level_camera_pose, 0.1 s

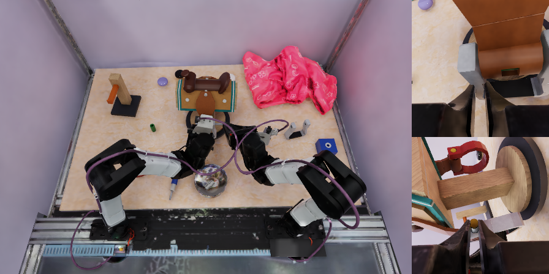R 56 818 504, -24 25 94, 1 97 -26, 11. L -63 871 511, 0 29 96, 97 23 -7, 9. Camera 951, -3 87 49, 100 3 0
R514704376476525594501597474011 L484718378500529596597523493009

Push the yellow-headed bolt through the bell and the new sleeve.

R509704376474525593501597474000 L485718378502530596597523491000
